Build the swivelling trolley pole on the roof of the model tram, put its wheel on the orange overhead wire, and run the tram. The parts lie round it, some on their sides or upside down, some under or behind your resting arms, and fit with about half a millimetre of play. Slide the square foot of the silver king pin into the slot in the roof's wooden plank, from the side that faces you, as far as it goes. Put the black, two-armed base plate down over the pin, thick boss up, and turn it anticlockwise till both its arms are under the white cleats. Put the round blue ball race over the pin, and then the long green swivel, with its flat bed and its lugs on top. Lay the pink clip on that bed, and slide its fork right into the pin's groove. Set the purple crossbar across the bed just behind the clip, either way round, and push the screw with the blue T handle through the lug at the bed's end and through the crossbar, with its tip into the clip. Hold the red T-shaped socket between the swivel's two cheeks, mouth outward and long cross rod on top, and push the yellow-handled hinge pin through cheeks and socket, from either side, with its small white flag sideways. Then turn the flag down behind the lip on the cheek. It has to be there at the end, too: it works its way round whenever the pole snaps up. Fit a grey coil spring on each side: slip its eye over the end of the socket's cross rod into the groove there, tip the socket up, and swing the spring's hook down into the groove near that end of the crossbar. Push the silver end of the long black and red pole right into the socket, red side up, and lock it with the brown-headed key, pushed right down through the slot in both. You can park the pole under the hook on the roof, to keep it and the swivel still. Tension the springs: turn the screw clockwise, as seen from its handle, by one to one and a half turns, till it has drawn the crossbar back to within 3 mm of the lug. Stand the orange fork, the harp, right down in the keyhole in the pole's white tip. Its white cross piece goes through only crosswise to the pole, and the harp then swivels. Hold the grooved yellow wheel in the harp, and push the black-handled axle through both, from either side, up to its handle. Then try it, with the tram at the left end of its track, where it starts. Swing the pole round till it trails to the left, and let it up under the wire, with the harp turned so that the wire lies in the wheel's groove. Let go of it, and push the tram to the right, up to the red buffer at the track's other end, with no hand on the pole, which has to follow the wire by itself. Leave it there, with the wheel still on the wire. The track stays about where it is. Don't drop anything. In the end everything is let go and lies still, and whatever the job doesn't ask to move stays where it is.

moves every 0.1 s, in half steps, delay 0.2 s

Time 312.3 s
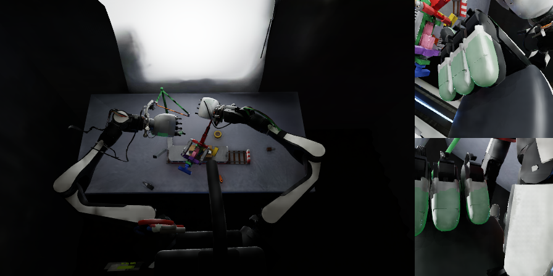C562 R509756409489598485586502449011 L461745387514593534599487495084

R541518489489524509493
R538518486489524509493
R533516486491522508493
R531516487492518508493
R529516486494516507493
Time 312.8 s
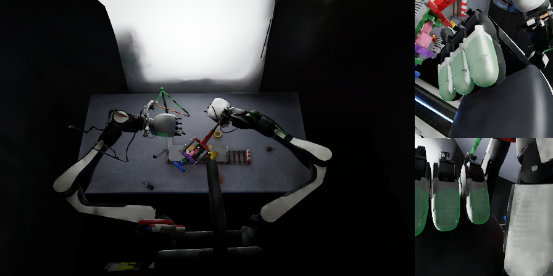C562 R517761407475594476572502430011 L461745387514593534599487495084

R529518486493518509493
R530526485490518513493
R533532481486518517493
R526526485487516514493
R519520488491512510493
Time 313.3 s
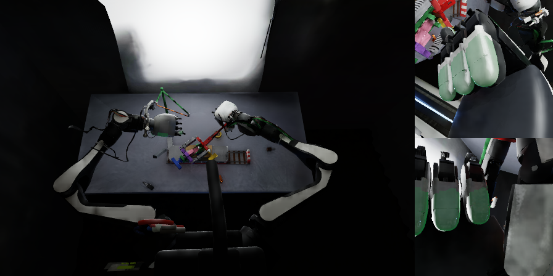C562 R523765404461588474560503420011 L461745387514593534599487495084

R510510493496506506493
R508508494
R507506495
R507504495498500501493
R507504495
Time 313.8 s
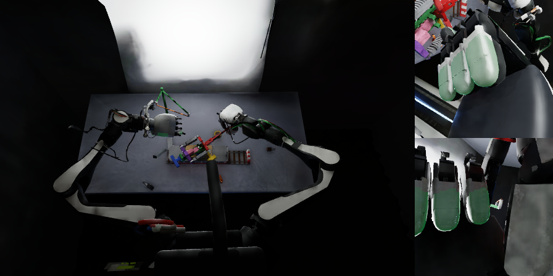C562 R525768402452583472553503415011 L461745387514593534599487495084

R505506496498502501493
R505506496
R505504496
R505504496
R505504496498500501493
